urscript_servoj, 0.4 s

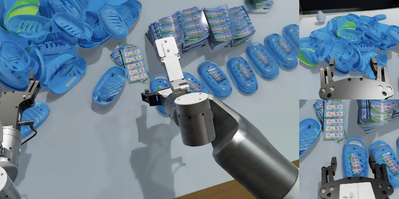R joints 18 10 -34 -97 62 50 -62, 514 -86 39, 67 0 -74, 0 -100 0, 65. L joints -1 9 1 -102 -7 27 -9, 571 226 136, 96 -14 -24, -15 -99 1, 70. Camera 119 64 816, 44 -13 -89, -28 -96 0
servoj([0.3199, 0.1784, -0.5942, -1.6929, 1.0778, 0.8650, -1.0735]) # right
rq_move(19) # right
servoj([-0.0246, 0.1503, 0.0108, -1.7821, -0.1263, 0.4700, -0.1588]) # left
rq_move(0) # left

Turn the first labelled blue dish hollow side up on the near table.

servoj([0.3296, 0.1821, -0.6185, -1.6444, 1.0522, 0.8268, -1.0360]) # right
rq_move(20) # right
servoj([-0.0246, 0.1770, 0.0294, -1.7821, -0.1616, 0.4679, -0.1314]) # left
